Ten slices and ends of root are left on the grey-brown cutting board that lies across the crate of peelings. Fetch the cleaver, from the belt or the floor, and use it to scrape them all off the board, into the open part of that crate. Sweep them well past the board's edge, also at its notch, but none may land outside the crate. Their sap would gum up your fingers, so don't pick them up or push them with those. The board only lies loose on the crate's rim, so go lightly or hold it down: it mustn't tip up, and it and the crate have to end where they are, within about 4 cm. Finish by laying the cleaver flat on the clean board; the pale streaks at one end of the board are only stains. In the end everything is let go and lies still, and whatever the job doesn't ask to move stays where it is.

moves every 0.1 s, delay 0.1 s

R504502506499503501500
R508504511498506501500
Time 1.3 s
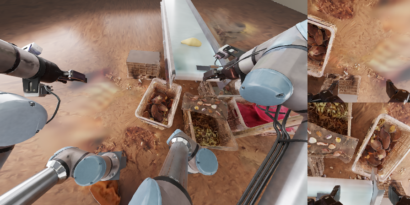C560 R578588337495588547400498494088 L410587328500588548400501498087

R521510528496514503500
R533514543494522505500
R546521561492531507491
R556526575490538508491
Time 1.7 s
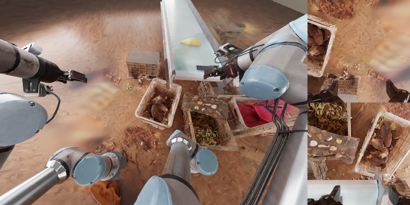C560 R584591344498590544400495507088 L410587328500588548400501498087

R563530584489543509487
R567532590488546509487
R569533593488547510486
R570534594488548510491
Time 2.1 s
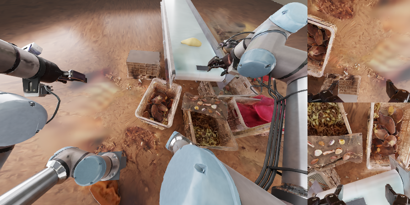C560 R599598364505594534410489543077 L410587328500588548400501498087

R570535595488548510488
R570535595488548510491
R570536595487548510488
R570536594487548510491
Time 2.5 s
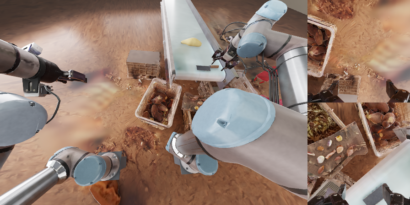C560 R616605386508597522435488575068 L410587328500588548400501498087

R570536594487548510488
R570536593487548510491
R565539590488545509490
R561543586489541509492
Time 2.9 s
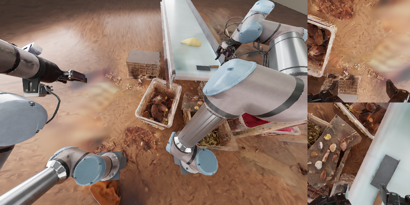C560 R633613409505600509471493595059 L410587328500588548400501498087

R552551576491532507494
R542557568494523505500
R530554553496515503500
R521549541498508502500
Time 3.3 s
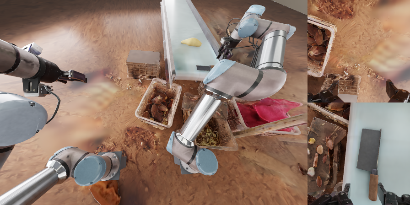C560 R646624427501600501496499600053 L410587328500588548400501498087

R513535527499504501500
R507523516
R503513509
R501507504
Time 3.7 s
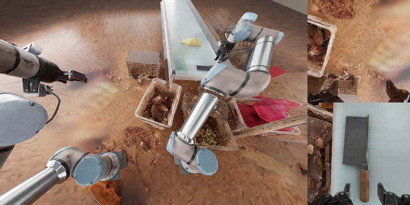C560 R649632433500600500500500600053 L410587328500588548400501498087

R500504502
R500503501
R500502501
hold
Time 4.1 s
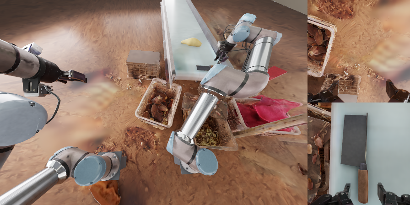C560 R649633434500600500500500600053 L410587328500588548400501498087

hold
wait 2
R500516500
R500534499500501500500
R500538499
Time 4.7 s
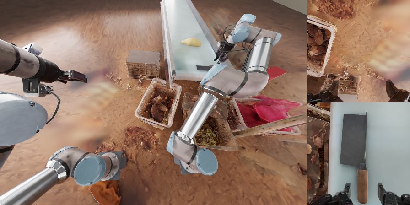C560 R649636434500600500500500600053 L410587328500588548400501498087

R499534498
R499526498
R500520498
R500512499
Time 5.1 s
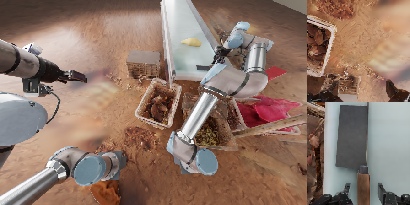C560 R649644434500600500501500600053 L410587328500588548400501498087

R500506499
hold
hold
R500498499500500500460
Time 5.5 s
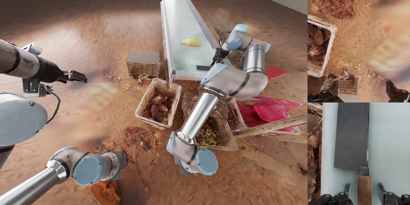C560 R649646434500600500501500600053 L410587328500588548400501498087

R500497499500500500460
R500497499500500500460
R500498499
R500498500500500500460
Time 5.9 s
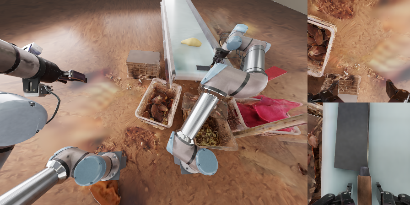C560 R649646434500600500501500600030 L410587328500588548400501498087

R500499500500500500470
R500500500500500500475
R500500500500500500475
R501500500500500500475
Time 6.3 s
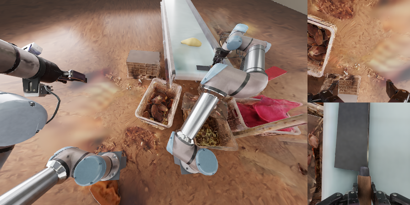C560 R649645433500600500501500600026 L410587328500588548400501498087

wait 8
R499485497
R498468494
R502452480502501499490
R505439466504501499490
R515448441508503498490
R522465419511503498490
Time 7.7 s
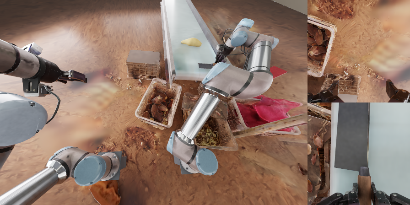C560 R650634428500600502501498600026 L410587328500588548400501498087

R529480402514504497490
R533492391516505497490
R535502388517505497490
R537508389517505497490
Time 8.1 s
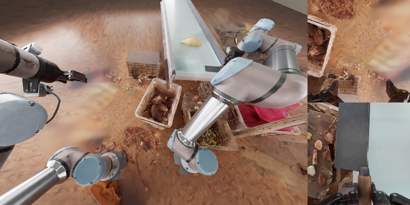C560 R658630405502599513505487599026 L410587328500588548400501498087

R540520399517505497490
R543529410516505497490
R547543428518505497490
R551554443520506496490
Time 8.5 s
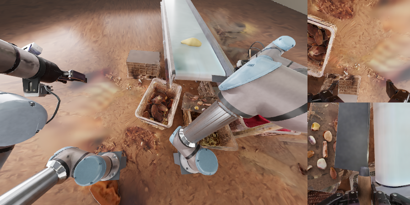C560 R668635381505596527508473596026 L410587328500588548400501498087

R556568462521506496490
R560580476522506496490
R562588488522506496490
R562594496521506496490
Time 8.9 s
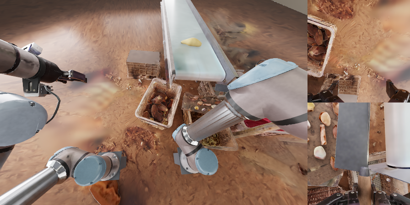C560 R682652373510590543512456589026 L410587328500588548400501498087

R552581499518505497490
R542567501514504497490
R527545500509503498490
R516528500505502499490
